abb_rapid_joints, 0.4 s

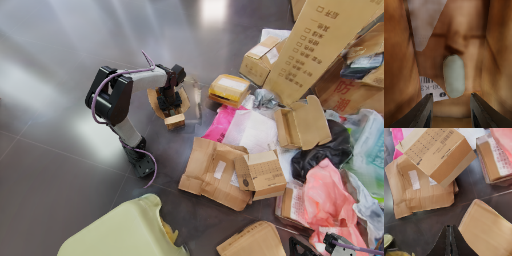R joints 4 70 80 -74 -28 -8, 251 -213 292, 36 49 -79, 39 -85 -35, 0. L joints 24 91 55 -54 0 -52, 233 416 64, -1 -1 -100, 97 -23 -1, 34. Camera 76 -18 810, 23 36 -90, 84 -54 0
T_ROB_R: MoveAbsJ [4.0,69.7,80.3,-74.3,-27.9,-8.1], vmax, fine, tool0;
T_ROB_R: g_MoveTo 0.0;
T_ROB_L: MoveAbsJ [24.5,91.3,54.8,-54.1,0.0,-52.1], vmax, fine, tool0;
T_ROB_L: g_MoveTo 33.8;

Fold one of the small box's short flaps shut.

T_ROB_L: MoveAbsJ [24.5,88.3,62.1,-64.9,0.2,-52.0], vmax, fine, tool0;
T_ROB_L: g_MoveTo 32.6;
